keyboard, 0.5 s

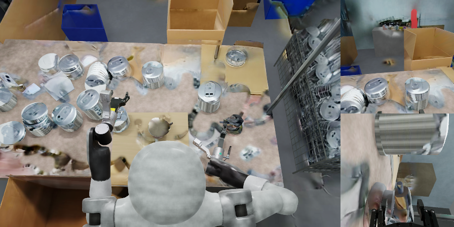R 278 1251 488, 30 11 95, 3 -99 11, 56. L -275 1016 583, 11 29 95, 99 1 -12, 69. Camera 1328, -2 91 42, 100 2 0

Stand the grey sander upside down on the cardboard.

R> d9 f4 w28 x42
